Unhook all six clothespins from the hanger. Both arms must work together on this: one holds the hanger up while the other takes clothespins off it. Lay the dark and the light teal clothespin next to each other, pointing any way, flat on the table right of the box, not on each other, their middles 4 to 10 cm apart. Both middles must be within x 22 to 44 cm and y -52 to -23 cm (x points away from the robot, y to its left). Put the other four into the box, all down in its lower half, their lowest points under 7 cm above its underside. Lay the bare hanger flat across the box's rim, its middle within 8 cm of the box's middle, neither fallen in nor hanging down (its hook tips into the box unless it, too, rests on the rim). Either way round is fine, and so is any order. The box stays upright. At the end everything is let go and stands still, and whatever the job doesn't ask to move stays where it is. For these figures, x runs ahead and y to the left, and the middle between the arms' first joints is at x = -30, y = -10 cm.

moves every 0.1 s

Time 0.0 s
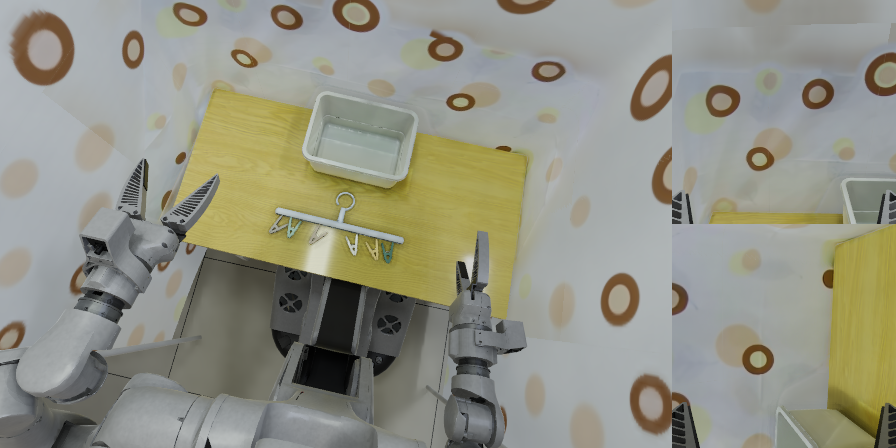C577 R574703286518535592494594466119e510670139 L433654313520536591598501479119e381672186

L499501501e500500500
L498503503500499499500e500501501
L496506507499499498500e500503503
L494509510498498497500e500503505
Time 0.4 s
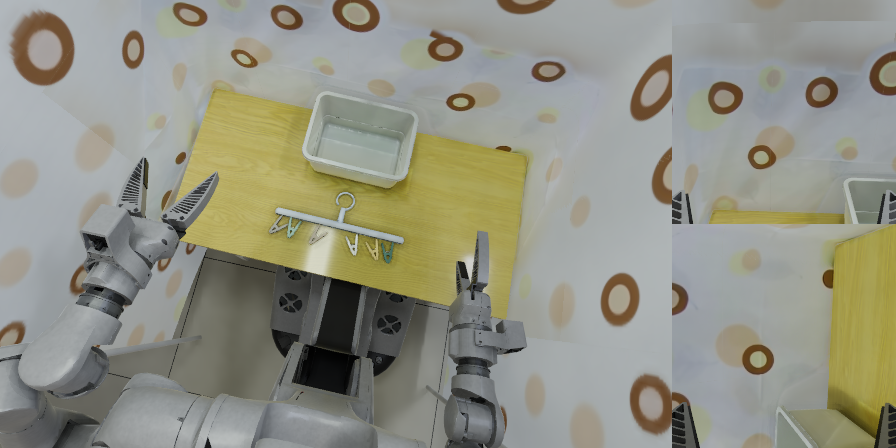C577 R574703286518535592494594466119e510670139 L432656315519537591598499480119e382673186

L492512514498497496500e500505506
L489516517497496495500e502507507
L490521519496496494500e502509508
L488526521496495495500e504510508
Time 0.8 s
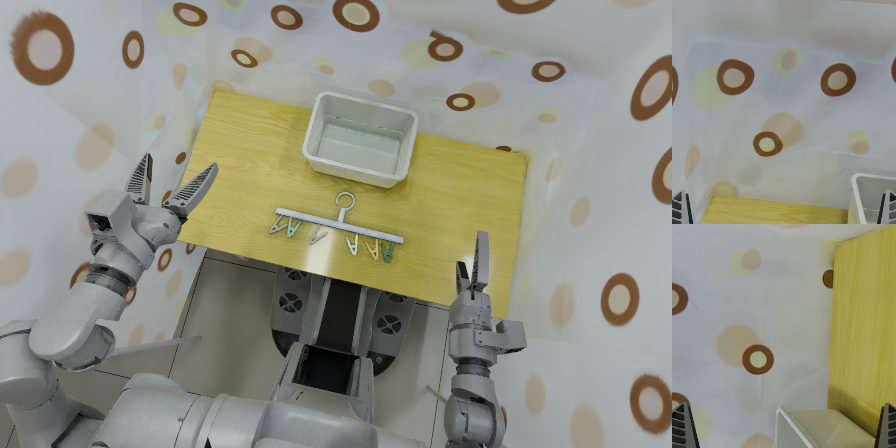C577 R574703286518535592494594466119e510670139 L429665322517540590599492485119e382675189

L489531522496494495500e506512508
L494538521495495494500e507514509
L497544520493495494500e508515510
L501550519492495495500e509516512
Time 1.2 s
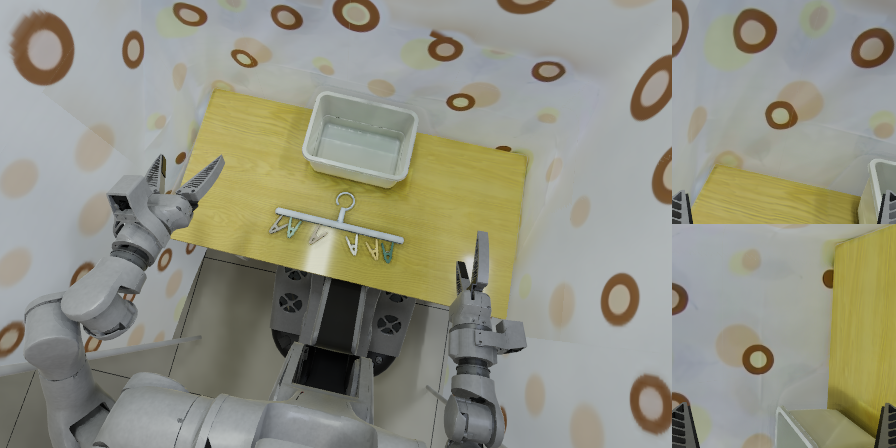C577 R574703286518535592494594466119e510670139 L427683330514547587598484493119e385681193

L503554518493495497500e511517511
L509558514492496497500e514518510
L518560510491497497500e515518511
L522561507492497499500e517519511
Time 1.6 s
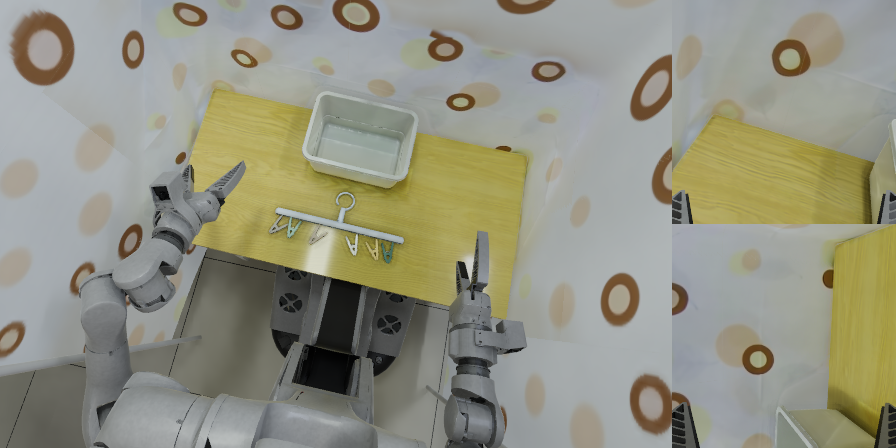C577 R574703286518535592494594466119e510670139 L432705335512556582598481499119e389687198

L527561503492498500500e519518509
L536560498492500501500e520518509
L539556494493502502500e521517509
L543551491494503503500e523516507
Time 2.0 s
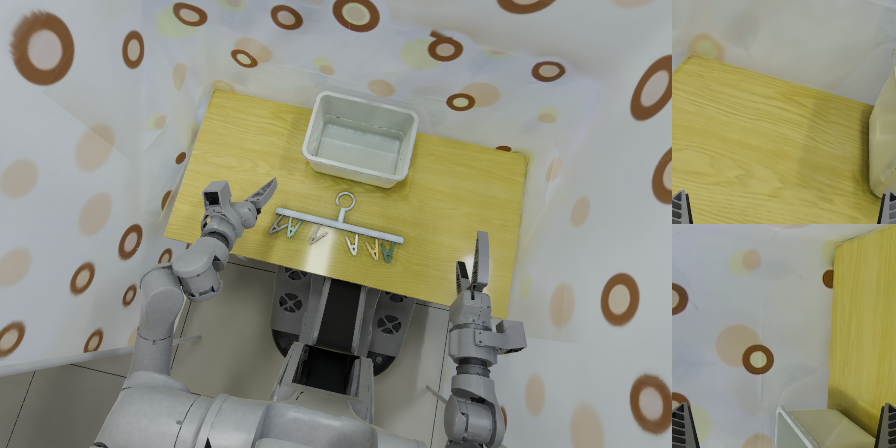C577 R574703286518535592494594466119e510670139 L446730334510566575599484501119e397694202

L548546487495503503500e524516507
L551538485496504503500e524514506
L552532484497505504500e524513506
L551526483498506504500e524512505
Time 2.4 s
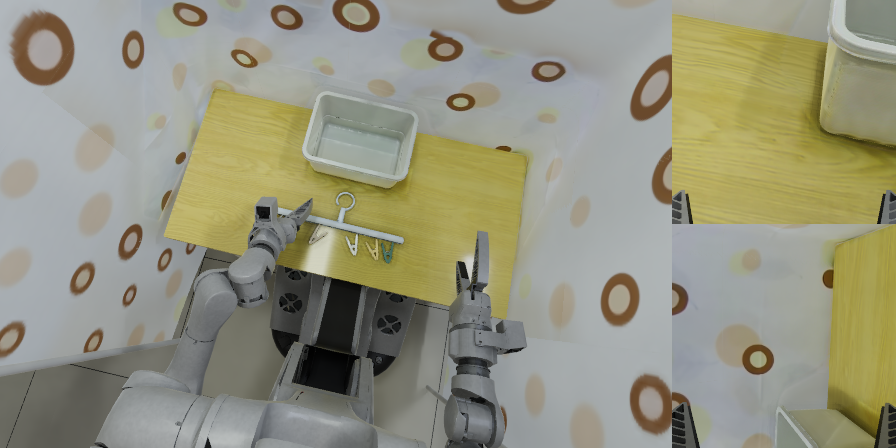C577 R574703286518535592494594466119e510670139 L470749326511571569599491493119e408701204

L549519483500506504500e522510503
L549514482501507503500e521508502
L546509483501507503500e520507502
L542505484501506503500e519506502
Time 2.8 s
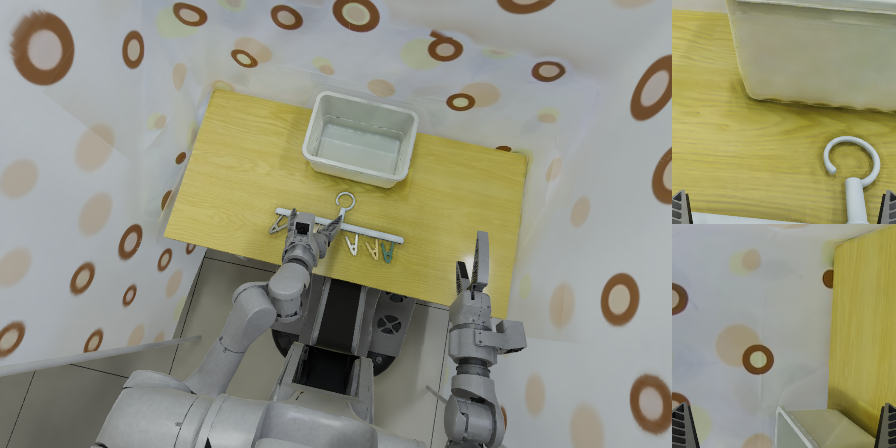C577 R574703286518535592494594466119e510670139 L490755318514571568598496483119e416704205

L537501486502505503500e517505502
L530499488502504502500e514504500
L523498491502503501500e510502500
L517498494502502501500e507502500
